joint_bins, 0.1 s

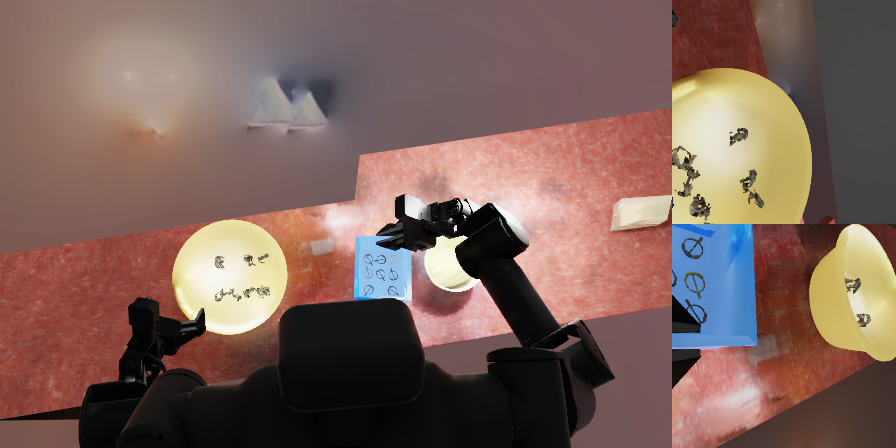R joints -8 -32 24 -100 8 22 69, 375 -109 89, 1 71 -70, 100 -6 -5, 13. L joints 54 13 24 -133 13 23 -24, 248 333 116, 77 -21 -60, -25 -97 1, 107. Camera 8 9 1280, 32 -1 -95, -4 -100 -1

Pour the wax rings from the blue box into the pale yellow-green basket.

129 120 122 113 129 135 130 0 128 128 128 128 128 128 128 255
